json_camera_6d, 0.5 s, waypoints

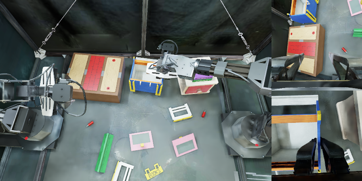R 129 -65 788, 8 13 99, 98 15 -10, 5. L -237 4 610, 44 2 90, -2 100 -1, 59. Camera 792, -1 -42 -91
{"right": {"position": [0.129, -0.065, 0.788], "rotation": [0.157, -0.981, 0.113, 0.984, 0.146, -0.102], "gripper": 0.005}, "left": {"position": [-0.237, 0.004, 0.610], "rotation": [0.898, 0.012, -0.441, -0.018, 1.000, -0.009], "gripper": 0.059}}

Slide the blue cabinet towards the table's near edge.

{"right": {"position": [0.121, -0.049, 0.711], "rotation": [0.093, -0.989, 0.112, 0.994, 0.086, -0.060], "gripper": 0.000}, "left": {"position": [-0.237, 0.004, 0.610], "rotation": [0.897, 0.012, -0.441, -0.018, 1.000, -0.009], "gripper": 0.059}}
